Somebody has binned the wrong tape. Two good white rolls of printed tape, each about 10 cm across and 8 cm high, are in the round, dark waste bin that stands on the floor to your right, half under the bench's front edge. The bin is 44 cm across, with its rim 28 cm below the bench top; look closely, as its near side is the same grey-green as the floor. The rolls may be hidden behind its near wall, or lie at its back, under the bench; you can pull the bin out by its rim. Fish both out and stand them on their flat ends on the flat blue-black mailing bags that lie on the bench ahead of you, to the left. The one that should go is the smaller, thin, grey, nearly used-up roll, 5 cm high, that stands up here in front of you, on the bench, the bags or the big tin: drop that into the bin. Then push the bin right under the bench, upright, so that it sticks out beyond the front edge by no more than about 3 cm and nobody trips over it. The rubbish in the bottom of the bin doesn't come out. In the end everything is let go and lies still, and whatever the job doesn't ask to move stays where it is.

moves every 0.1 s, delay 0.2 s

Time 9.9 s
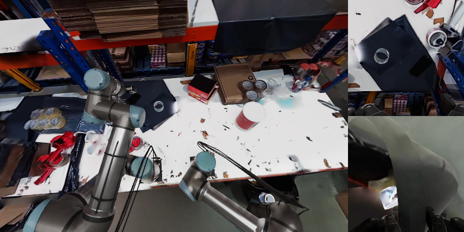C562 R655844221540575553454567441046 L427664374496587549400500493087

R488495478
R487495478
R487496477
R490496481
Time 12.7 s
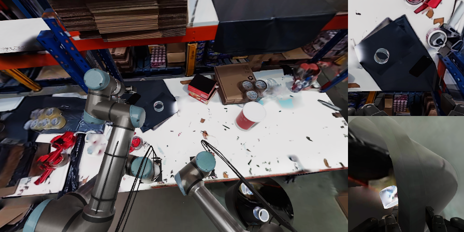C562 R633844192540574553454567441046 L427664374496587549400500493087

R494499489
R495499490
R496499491
R496499492
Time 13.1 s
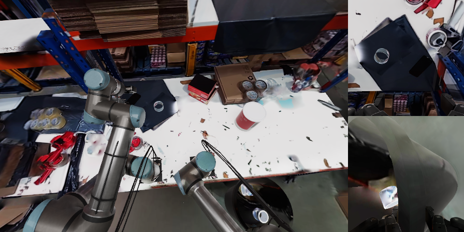C562 R632844190541574553455567441046 L427664374496587549400500493087

R496499493
R496499493
R497499494
R497499494
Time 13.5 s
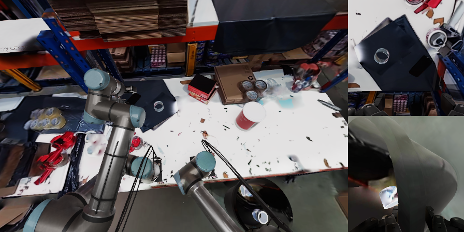C562 R630844188541574553455567441046 L427664374496587549400500493087

R497499494
R497499494
R498499495
R498499495
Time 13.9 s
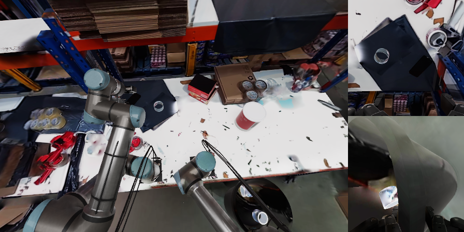C562 R630844187541574553455567441046 L427664374496587549400500493087

R498499495
R498499495
R498499495
R498498495
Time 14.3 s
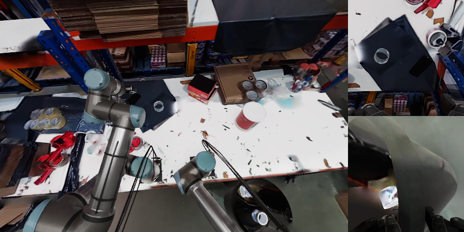C562 R629844186541574553455567441046 L427664374496587549400500493087

R499498496
R499498497
R500498497
R500498498
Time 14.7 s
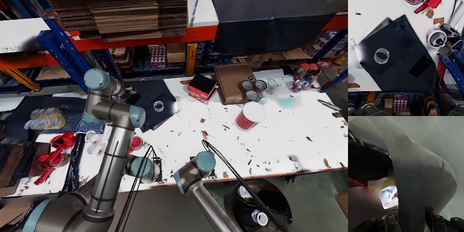C562 R628844185541574553455567441046 L427664374496587549400500493087

R500500500
hold
hold
hold
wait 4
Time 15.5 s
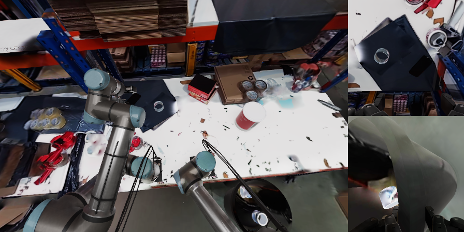C562 R628844185541574553455567441046 L427664374496587549400500493087

R500500501500500501540
R500500501500500501540
R499500500500500501540
R499500500500500501540
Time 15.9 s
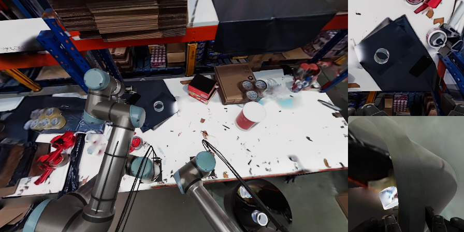C562 R628844185541574553455567441046 L427664374496587549400500493087

R499500500500500500533
R499500499500500500517
R495492494
R490484488
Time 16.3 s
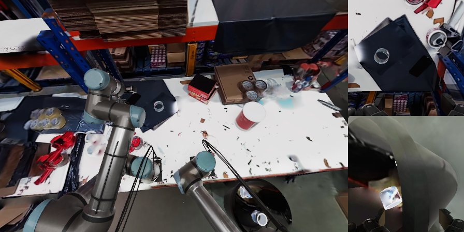C562 R628844185541574553455567441086 L427664374496587549400500493087

R485473481
R482464477
R488451486501504507500
R496440498503508513500
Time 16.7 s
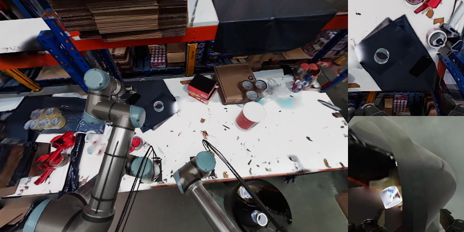C562 R626841183541574553455567441087 L427664374496587549400500493087

R511444520505513521500
R524452539507517528500
R536473556508519532500
R543491567508521534500
